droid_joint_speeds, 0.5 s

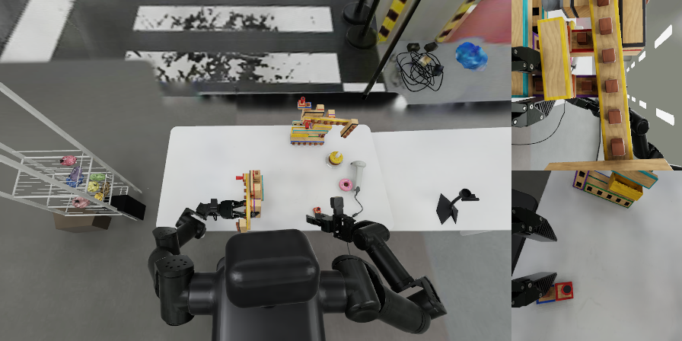R joints 27 -51 0 -120 -69 45 -8, 296 -251 78, 41 39 -83, 21 -92 -32, 48. L joints -31 31 -83 -46 59 -57 -60, 325 19 141, 1 -100 0, -100 -1 -1, 31. Camera 47 22 1337, 37 0 -93, -2 -100 -1

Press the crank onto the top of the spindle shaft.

[0.04, -0.06, 0.05, -0.10, 0.22, 0.05, -0.29, 0.53, 0.00, 0.00, 0.00, 0.00, 0.00, 0.00, 0.00, 1.00]
